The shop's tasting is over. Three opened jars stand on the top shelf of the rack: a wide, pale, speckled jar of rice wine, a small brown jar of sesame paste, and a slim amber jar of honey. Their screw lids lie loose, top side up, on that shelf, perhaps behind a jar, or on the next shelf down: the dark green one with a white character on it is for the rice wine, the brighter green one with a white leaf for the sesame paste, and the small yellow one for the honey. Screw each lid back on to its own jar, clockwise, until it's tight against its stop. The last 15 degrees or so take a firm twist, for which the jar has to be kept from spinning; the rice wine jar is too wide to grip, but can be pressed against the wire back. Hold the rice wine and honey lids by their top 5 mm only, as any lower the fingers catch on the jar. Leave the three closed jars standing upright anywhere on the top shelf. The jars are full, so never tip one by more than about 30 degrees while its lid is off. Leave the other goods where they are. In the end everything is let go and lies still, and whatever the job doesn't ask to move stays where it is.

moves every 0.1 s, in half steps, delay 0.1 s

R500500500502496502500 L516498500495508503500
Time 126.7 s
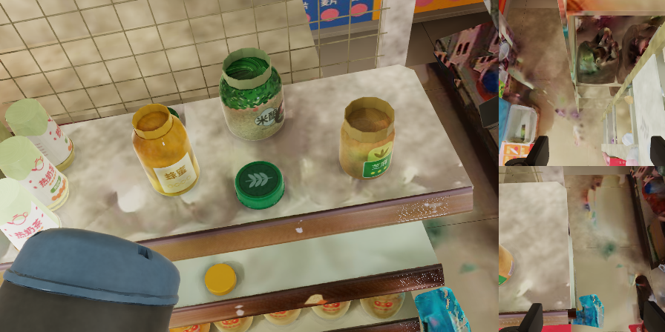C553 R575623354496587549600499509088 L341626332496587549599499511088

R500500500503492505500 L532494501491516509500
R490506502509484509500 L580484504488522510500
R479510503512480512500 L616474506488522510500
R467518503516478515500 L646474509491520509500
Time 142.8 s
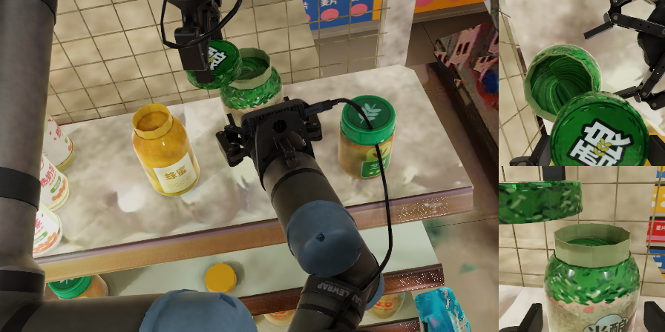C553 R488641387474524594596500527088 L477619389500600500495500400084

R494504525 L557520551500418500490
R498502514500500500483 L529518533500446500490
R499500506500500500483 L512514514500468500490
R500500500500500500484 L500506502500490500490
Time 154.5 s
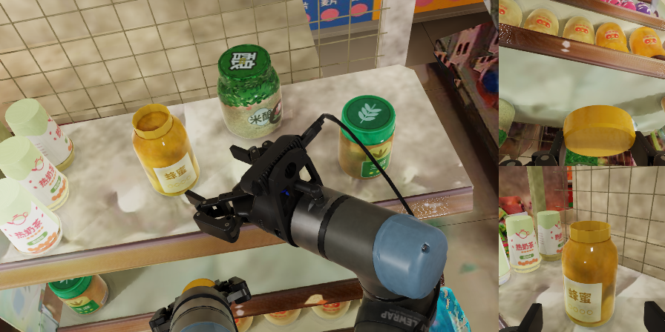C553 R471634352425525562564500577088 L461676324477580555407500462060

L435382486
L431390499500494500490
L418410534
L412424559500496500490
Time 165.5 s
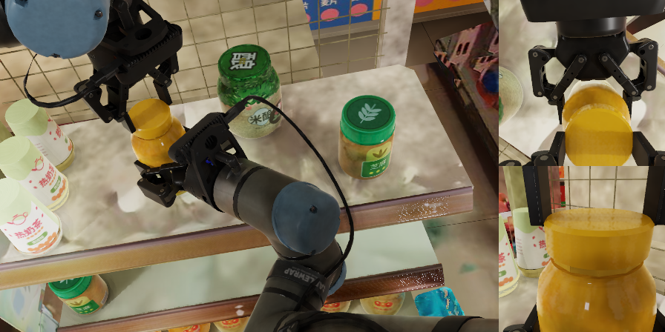C553 R449641371428525565567500574083 L453622368500600501429501429061

L500506498
L500506498
L498506498
L498506498
L498506498
L500506498
L500506498
L500506498
L498506498
L498500498498506500490
L498496498498512500490
L500496498498548500490
L500496500498580500490
L500502500498592500490
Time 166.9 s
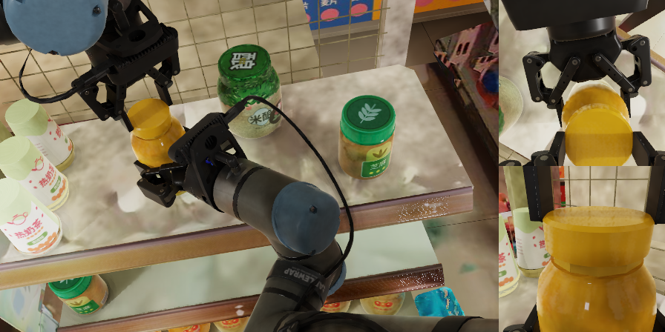C553 R449641371428525565567500575083 L453622368500600500418500442061

L500504500500582500490
L500506500500546500490
L498506500500520500490
L498504500
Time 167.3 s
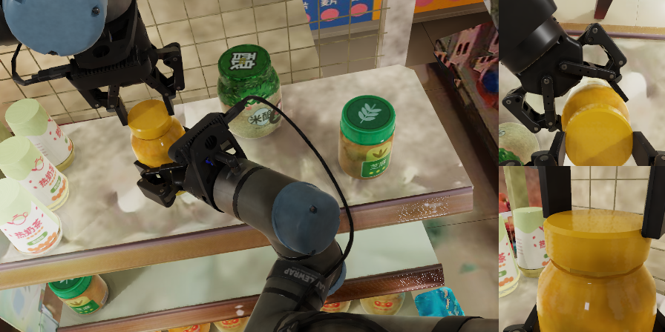C553 R449641371428525565567500575083 L453622368500600500402500483061

hold
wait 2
L500502498
L500504498
L500504500500522500490
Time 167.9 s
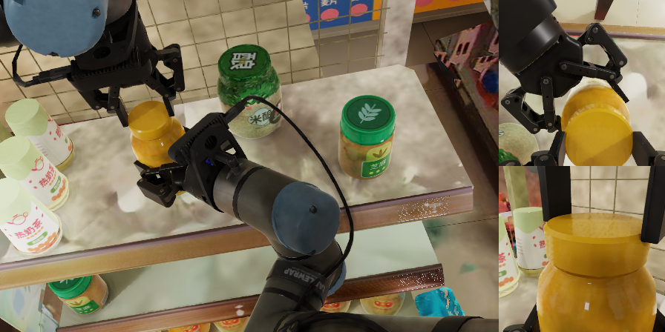C553 R449641371428525565567500575083 L453623368500600500402500482061

L500502500500544500490
L500500500500580500490
L500500500500598500490
L500500500500614500490
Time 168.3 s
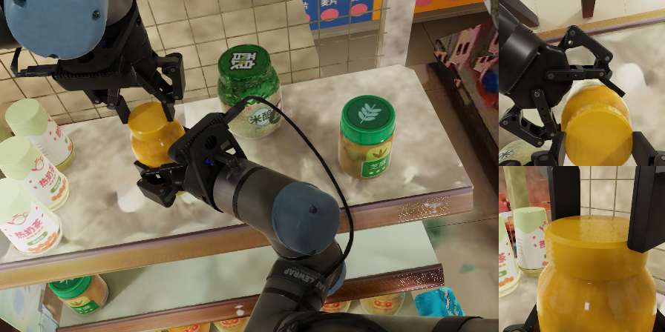C553 R449641371428525565567500575083 L453623368500600500401500514061

L500500500500612500490
L500500500500602500490
L500500500500590500490
L500498500500580500490
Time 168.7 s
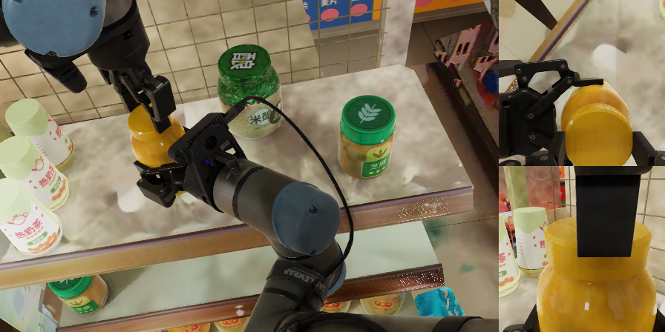C553 R449641371428525565567500575083 L453624368500600500432500573061

L500498500500578500490
L500498500500574500490
L500498500500572500490
L500498500500570500490
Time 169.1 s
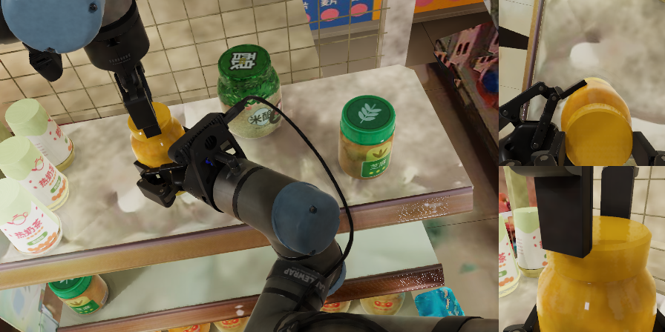C553 R449641371428525565567500575083 L453624368500600500474500597061

L500498502500568500490
L500498502500564500490
L500498502500560500490
L502500500500538500490
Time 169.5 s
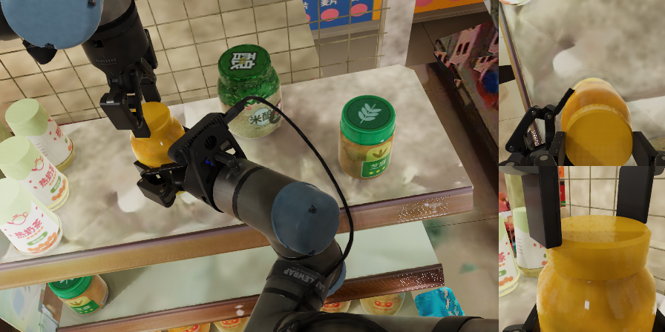C553 R449641371428525565567500574083 L452624368500600500511500599062

L502500500500516500490
hold
hold
hold
R500500500500500502514 L502500500500500500514
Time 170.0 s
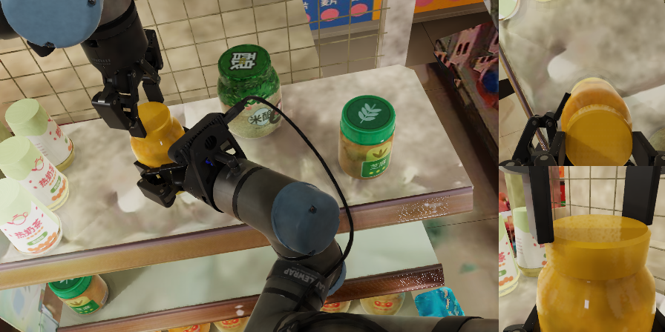C553 R449642371428525565567500574083 L452623368500600500527500596061

R500500500500500500506 L502500500500500500511
R512496490500500500506 L502490500500500500511
R523492481 L500482500
R547482461 L500462500
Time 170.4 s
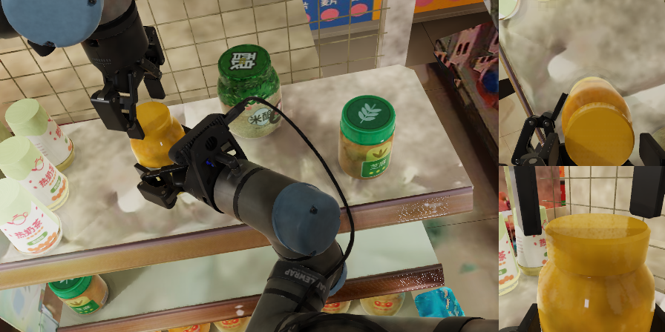C553 R450642370428525565567500575088 L452623368500600500527500596072

R559478446 L500450500
R571474436 L500440502500500500516
R571472436 L500442502500500500516
R556478450 L500454502500500500515
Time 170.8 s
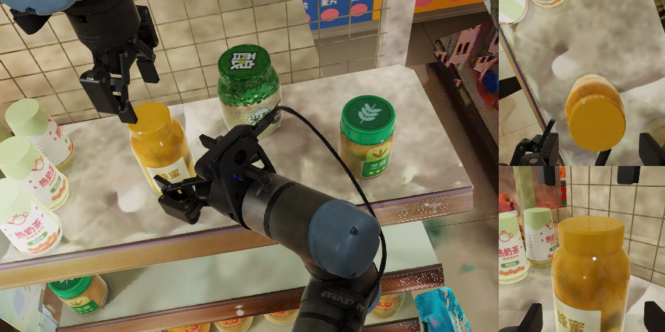C553 R460638361428525565567500575088 L453614368500600500527500596078

R542484464 L500466500
R519492485 L500484500
R509494493 L500492500
hold
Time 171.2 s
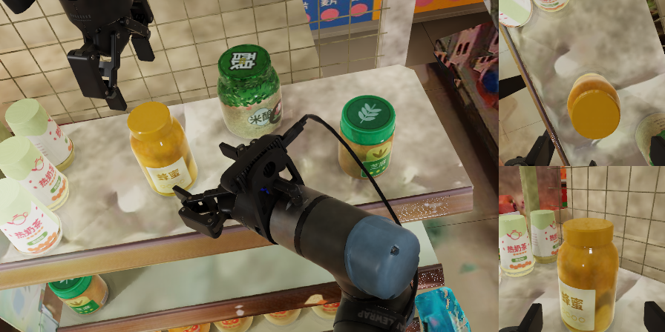C553 R467636355428525565567500575088 L453608368500600500527500596088

hold
hold
hold
hold
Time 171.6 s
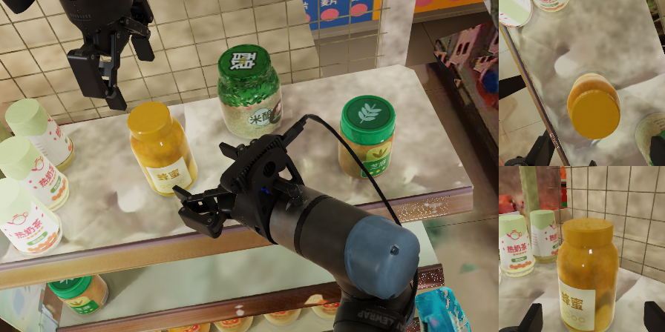C553 R467636355428525565567500574088 L453608368500600500527500596088

hold
hold
hold
hold
